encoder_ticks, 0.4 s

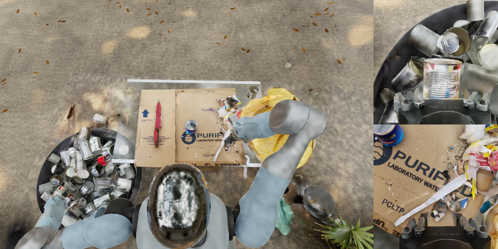R joints 73 70 -145 111 135 -14 0, 426 -232 530, 14 9 -99, 50 -87 -1, 46. L joints -85 28 155 -61 -107 7 -11, 154 783 271, 28 41 -87, 83 -56 0, 84. Camera -26 -28 1692, 43 3 -90, 2 -100 -2
2874,2845,395,3310,3581,1884,2044,46,1083,2365,3814,1357,832,2133,1921,84

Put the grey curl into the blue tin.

2864,2837,401,3310,3582,1868,2059,45,1157,2383,3708,1303,863,2155,1895,89
